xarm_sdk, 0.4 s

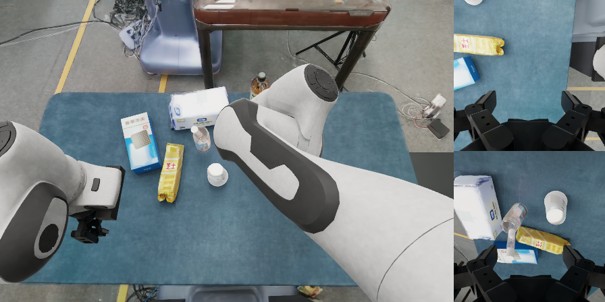R 522 -33 267, 18 42 -89, -97 -7 -24, 85. L 325 249 307, -3 2 -100, -100 3 3, 85. Camera 212 -21 873, 40 0 -92, -3 -100 -1
right.set_servo_cartesian([521.6, -33.2, 266.6, -165.1, 23.2, -79.7])
right.set_gripper_position(849)
left.set_servo_cartesian([325.3, 248.9, 306.7, 178.1, 1.3, -91.8])
left.set_gripper_position(850)

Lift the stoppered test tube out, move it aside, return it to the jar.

right.set_servo_cartesian([557.6, 6.3, 241.4, -161.8, 27.1, -76.5])
